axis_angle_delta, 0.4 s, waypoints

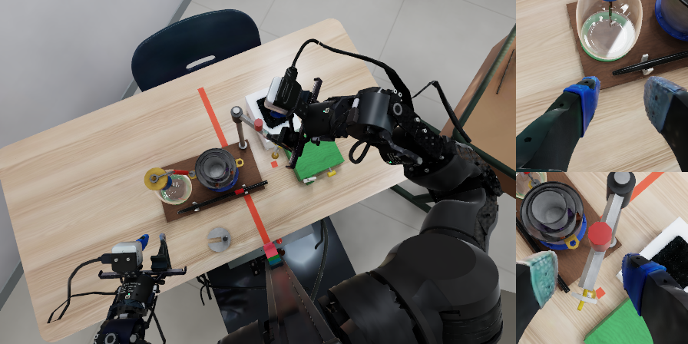R 305 -100 306, 48 52 -71, 74 -68 1, 39. L 210 221 190, 73 -28 -62, -36 -93 0, 31. Camera 144 1 770, 18 -8 -98, -41 -91 0

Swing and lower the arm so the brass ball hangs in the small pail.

right position: 0.4 -0.4 -0.3; rotation: 0.44 0.62 -0.65 0.5; gripper: 4.0
left position: 0.0 0.0 0.0; rotation: 0.30 0.93 -0.21 0.3; gripper: 3.2
